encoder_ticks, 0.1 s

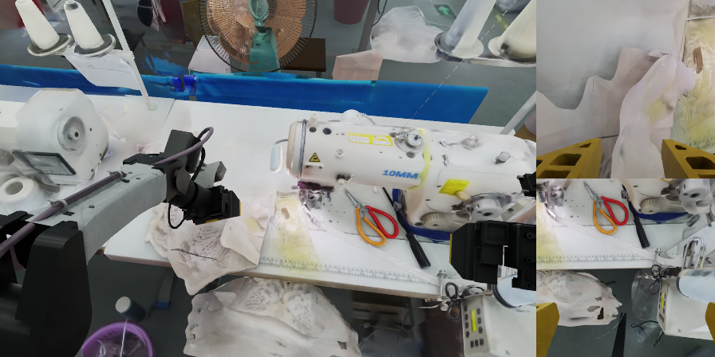R joints -13 76 98 -83 -6 -11, 274 -276 322, 49 -1 -87, -1 -100 1, 94. L joints -5 113 80 -40 25 -15, 423 129 72, 24 -43 -87, 6 -89 46, 37. Camera 94 -8 670, 59 7 -80, 13 -99 0
1898,2914,3165,1101,1984,1923,94,1996,3334,2960,1594,2331,1878,37

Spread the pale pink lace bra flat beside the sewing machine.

1898,2914,3165,1101,1984,1923,94,1986,3280,2908,1586,2198,1947,38
